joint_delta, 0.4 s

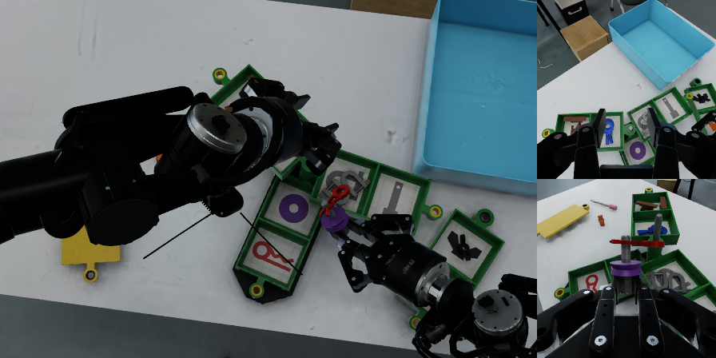R joints 77 -45 -36 108 84 19 10, 340 -94 136, 45 69 -57, 80 -60 -9, 21. L joints -113 15 14 -83 -140 28 -25, 453 -32 293, 48 -43 -76, -67 -75 0, 50. Camera 174 -2 1019, 25 3 -97, 11 -99 0

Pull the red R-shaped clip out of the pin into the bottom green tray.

R396568542401408685552479 L501500500500500500499501
